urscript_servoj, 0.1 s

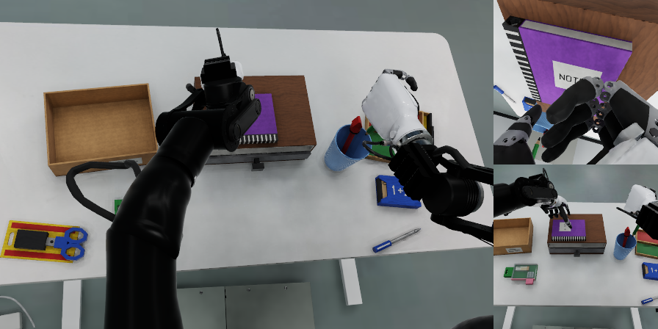R joints 101 -37 -15 104 -120 46 -25, 498 -197 250, 34 -44 -83, 77 64 -3, 20, tips -45 124 183, -48 167 202, -49 123 148, -68 130 138, -87 137 128. L joints -91 -2 29 -32 16 -17 24, 561 59 131, -10 -62 -78, 96 14 -24, 85, tips 34 91 187, 33 206 193, 43 125 148, 65 130 140, 85 134 133. Camera 136 203 911, 34 -17 -92, -4 -99 17
servoj([1.7640, -0.6428, -0.2622, 1.8126, -2.0860, 0.8012, -0.4434]) # right
rq_move(202) # right
set_thumb([-0.045, 0.124, 0.183]) # right
set_index([-0.048, 0.167, 0.202]) # right
set_middle([-0.049, 0.123, 0.148]) # right
set_ring([-0.068, 0.130, 0.138]) # right
set_little([-0.087, 0.137, 0.128]) # right
servoj([-1.5858, -0.0307, 0.5043, -0.5574, 0.2845, -0.3000, 0.4172]) # left
rq_move(26) # left
set_thumb([0.034, 0.091, 0.187]) # left
set_index([0.033, 0.206, 0.193]) # left
set_middle([0.043, 0.125, 0.148]) # left
set_ring([0.065, 0.130, 0.140]) # left
set_little([0.085, 0.134, 0.133]) # left

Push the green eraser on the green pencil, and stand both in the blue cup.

servoj([1.6837, -0.6076, -0.2792, 1.8029, -2.0917, 0.7773, -0.5293]) # right
rq_move(255) # right
set_index([-0.048, 0.166, 0.202]) # right
servoj([-1.5558, -0.0541, 0.5111, -0.5133, 0.2910, -0.3031, 0.3985]) # left
rq_move(13) # left
set_index([0.034, 0.205, 0.194]) # left
